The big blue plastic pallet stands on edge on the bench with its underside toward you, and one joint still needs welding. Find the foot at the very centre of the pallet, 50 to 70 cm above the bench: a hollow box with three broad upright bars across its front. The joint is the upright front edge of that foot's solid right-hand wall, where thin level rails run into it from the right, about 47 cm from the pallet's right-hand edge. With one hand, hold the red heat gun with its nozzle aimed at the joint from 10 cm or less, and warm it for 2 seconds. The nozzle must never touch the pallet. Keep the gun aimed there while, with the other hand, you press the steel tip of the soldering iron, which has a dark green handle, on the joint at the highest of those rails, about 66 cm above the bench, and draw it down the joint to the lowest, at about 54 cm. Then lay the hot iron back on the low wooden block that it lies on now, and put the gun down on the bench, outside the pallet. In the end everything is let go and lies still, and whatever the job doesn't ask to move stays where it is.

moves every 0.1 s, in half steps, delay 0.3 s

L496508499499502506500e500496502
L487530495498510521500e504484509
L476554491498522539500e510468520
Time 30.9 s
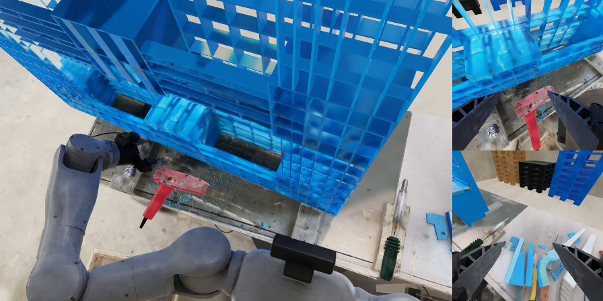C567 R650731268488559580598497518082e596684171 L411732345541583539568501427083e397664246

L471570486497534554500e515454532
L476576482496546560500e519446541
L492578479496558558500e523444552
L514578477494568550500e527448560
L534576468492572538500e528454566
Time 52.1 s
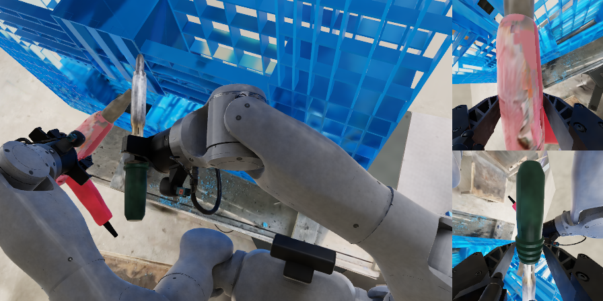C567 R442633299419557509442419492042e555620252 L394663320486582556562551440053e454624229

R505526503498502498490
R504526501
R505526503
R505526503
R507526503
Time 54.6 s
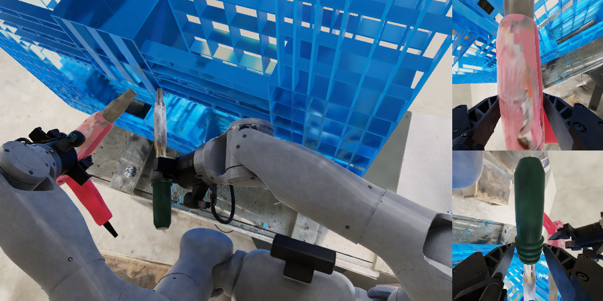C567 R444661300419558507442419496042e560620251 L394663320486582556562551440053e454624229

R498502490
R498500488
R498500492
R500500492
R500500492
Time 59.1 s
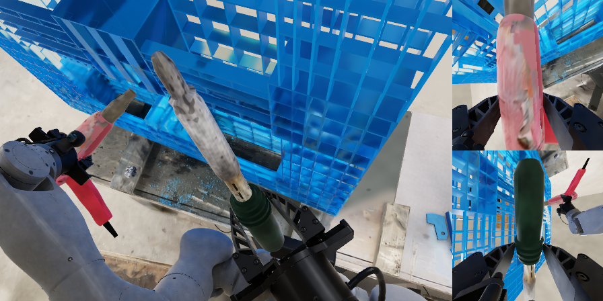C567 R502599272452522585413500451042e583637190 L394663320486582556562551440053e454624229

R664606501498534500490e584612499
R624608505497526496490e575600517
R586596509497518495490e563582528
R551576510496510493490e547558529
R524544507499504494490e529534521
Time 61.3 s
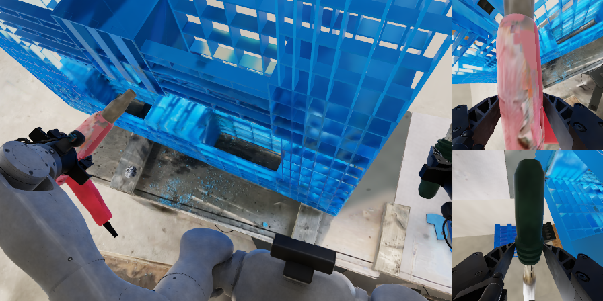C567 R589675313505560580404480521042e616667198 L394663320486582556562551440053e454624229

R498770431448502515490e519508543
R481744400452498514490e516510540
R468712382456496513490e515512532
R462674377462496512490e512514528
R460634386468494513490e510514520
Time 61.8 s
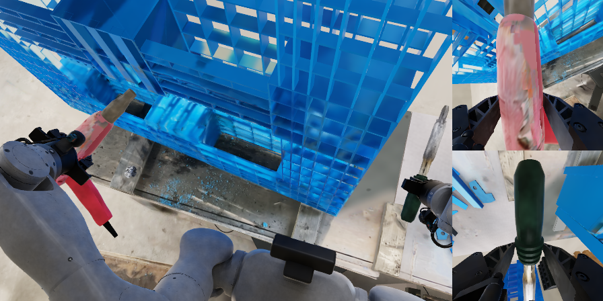C567 R596742310500588547408481535042e621666209 L394663320486582556562551440053e454624229

R465592407476494511490e507510513
R476552444487496507490e504506507
R487522474495500503490e501502504
R492506491
R495500495
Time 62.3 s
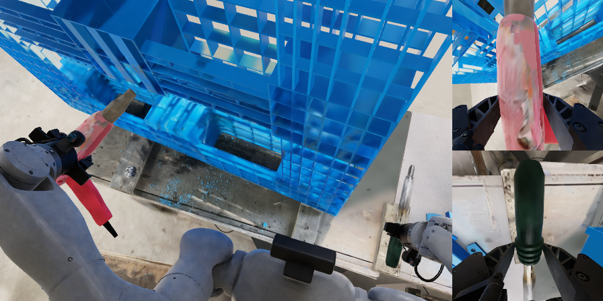C567 R589776286491597523408483535042e623669214 L394663320486582556562551440053e454624229

R495500497
R496500499
hold
hold
hold
hold
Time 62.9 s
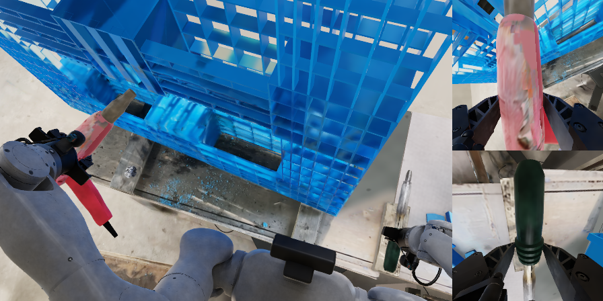C567 R588778284490597521408483536042e624669215 L394663320486582556562551440053e454624229

hold
L498508500498500500490e496500503
L486526503494500499490e483498508
L475556507488502500490e466498515
L463584510480504502490e450500523
L462610512476508503490e437502529
L462630516474512503490e426508536
L466650515470518504490e417514544
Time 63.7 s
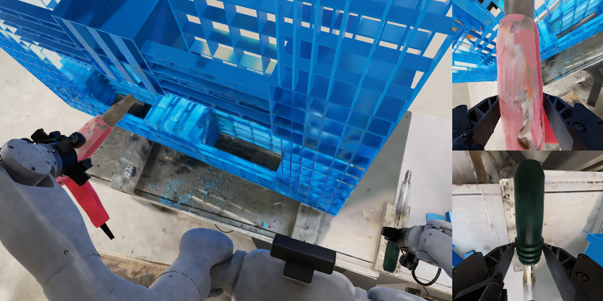C567 R588778284490597521408483536042e624670215 L390670321485585551560548437053e449625231

L475662517469524506490e410522551
L490672518469528506490e407532556
L506678521472534504490e409540562
L523680524474542503490e411550565
L542676524478546502490e416558566
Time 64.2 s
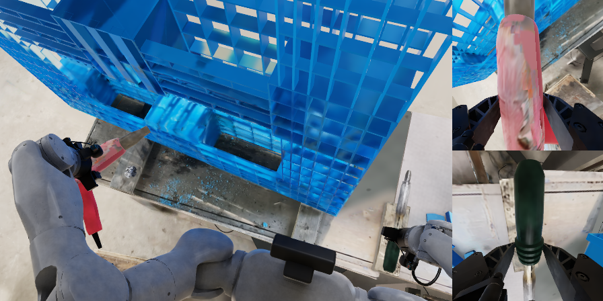C567 R588778284490597521408483536042e624670215 L379705325484594531546534418053e430628241

L563670526484548499490e423566565
L578660523487550497490e433570563
L594648520491550496490e443572561
L604630517496546493490e454572554
L607612513498544490490e463568546
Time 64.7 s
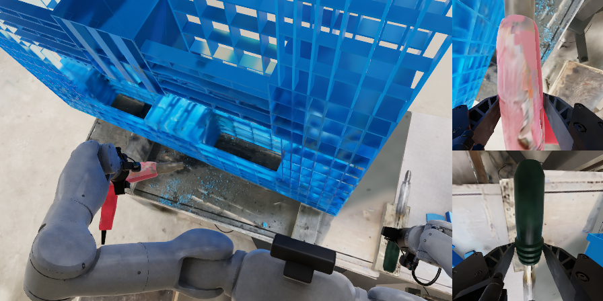C567 R588778284490597521408483536042e624670215 L386748332488597519508520402053e409642257

L600592508500538490490e472562541
L591570504502530489490e480552533
L571550500502522491490e486538523
L545528499501514496490e493524514
L520512498500506498490e497510507
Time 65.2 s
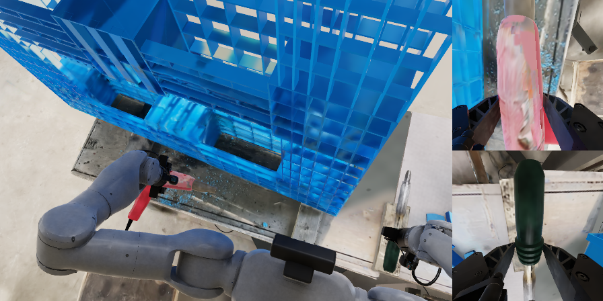C567 R588778284490597521408483536042e624670215 L409777337501598520472520406053e399658269

L506502499
L504500499
hold
hold
hold
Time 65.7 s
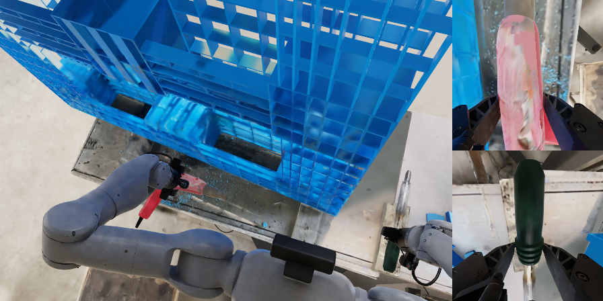C567 R588778284490597521408483536042e624670215 L417782337505598521464521409053e397663272

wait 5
R500504498 L500504500
R501506496 L502508500
R501510496 L502512500
R501510496 L500512500
R501510496 L498512498498500502490
R502510498 L498510498
R502508498502500502490 L500508500
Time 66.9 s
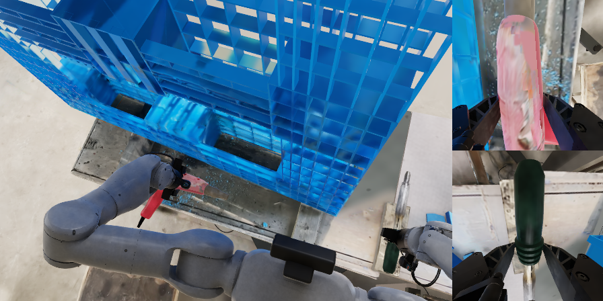C567 R588779283490597521408483536042e624670215 L418783337506598521464522409053e397664272

R502508498 L500508500
R505506497 L498508498
R504506499 L498508498
R504508499 L498510498
R504506499 L498508498
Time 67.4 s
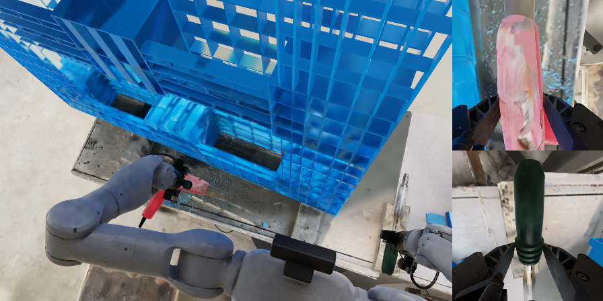C567 R587781282489597522408481535042e624671215 L418785337505598521464521409053e397665274

R504506499 L498508498
R502508498 L498508500
R502510498 L498510500
R502508498 L498508500
R504506499 L496508499
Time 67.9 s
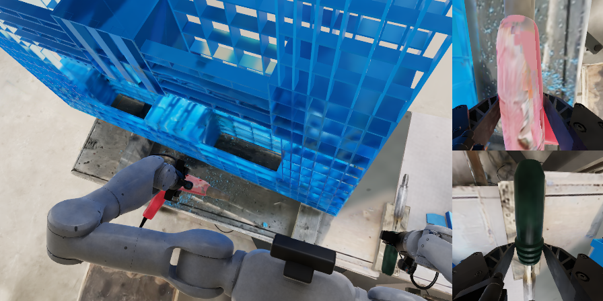C567 R587782282489597522408481535042e624672215 L419787337505598520464521409053e396667274

R504504499 L496504499
R504504499 L496504499
R504504499 L497504496
R504504499 L497502496
R504504499 L497502496
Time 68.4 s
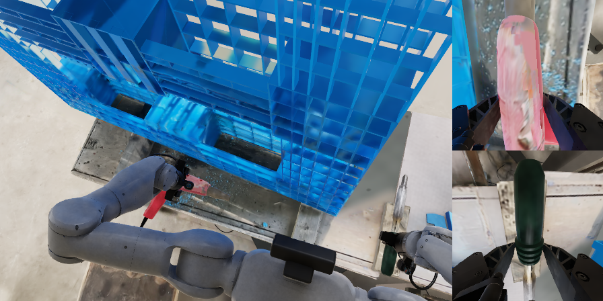C567 R587783282489597522408481535042e624673215 L419788337505598521464521409053e396668275

R504504497 L497504496
R504504497 L497504496
R505504497 L497502496
R504504497 L498502498
R504504497 L498502498
R504504497 L497502496
R504504497 L498502498
R504504497 L498502498
R504504497500500498519 L498502498498498502530
R504504497500500498519 L498502498498498500530
R504502497498500500516 L500502498498500500525
R504502497 L502500498500500500507
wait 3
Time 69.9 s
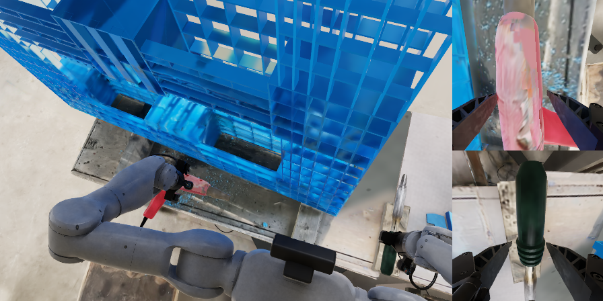C567 R587784282489597522408482535060e624673215 L418789337504598520464520409081e396668275

R502490498 L500488498
R503482495496500501500 L499476496
R502482498 L500478498
R504480501496498501500 L500476498
R502478498492498502500 L501472494
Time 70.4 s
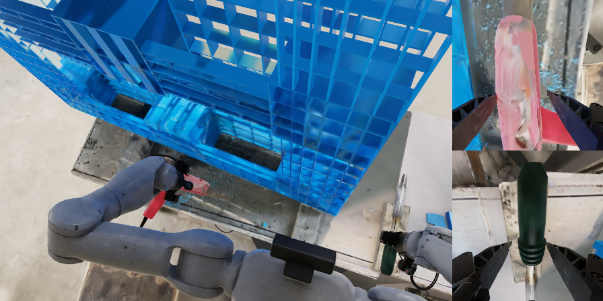C567 R588783281489597521408482536060e624672215 L418787337504598520464520409082e396667274

R506474501494498501500 L499468494
R505484503 L501482496
R507484505496498501500 L502482498
R505480503493498504500 L501476496
R509476506492498502500 L499468496
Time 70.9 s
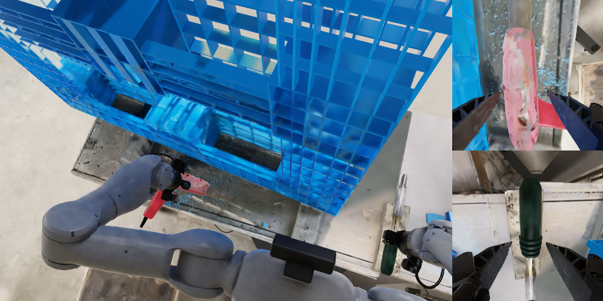C567 R588778280487598516408482535060e623667215 L418781336504598521465521409082e398662271

R507484505 L499478496
R507484505496500501500 L501480496
R506480501493500504500 L501474494
R509478504492498502500 L499472496
R507488503 L500482498
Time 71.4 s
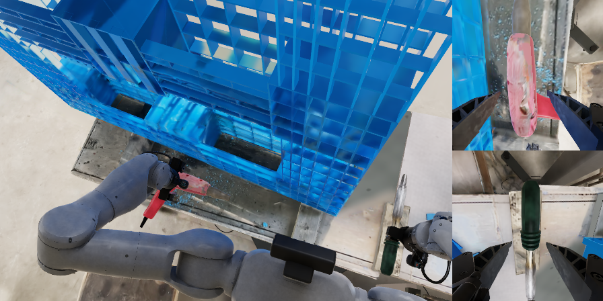C567 R589774280484598510408482535060e623666215 L417776335504598521465521409082e399658268

R502496502 L502494500
hold
hold
hold
hold
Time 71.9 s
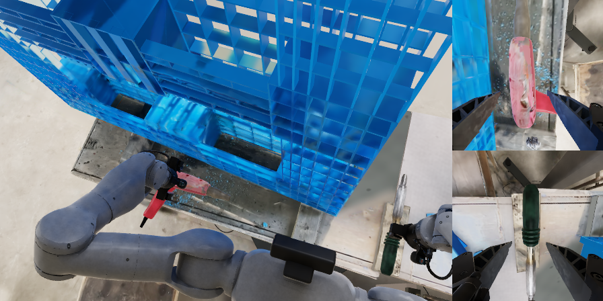C567 R590771281483598506408482535060e622665216 L417772334504598521465521409082e400655266

hold
hold
hold
hold
hold
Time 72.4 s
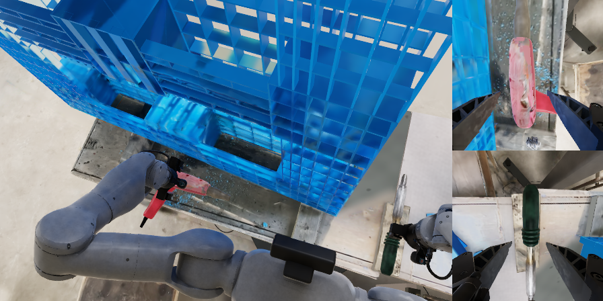C567 R590771281483598506408482535060e622665216 L417772334504598521464521409082e400655266

hold
hold
hold
hold
